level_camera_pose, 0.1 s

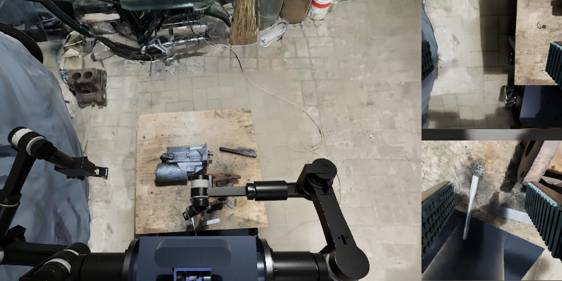R -85 1219 137, -11 99 4, 89 8 45, 57. L -489 1025 251, 0 100 1, 100 0 5, 84. Camera 1346, -2 93 37, 100 2 0
R479805284489599504589508545057 L378756313500600501600500505084

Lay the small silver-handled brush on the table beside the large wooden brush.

R477806282491600503590507542056
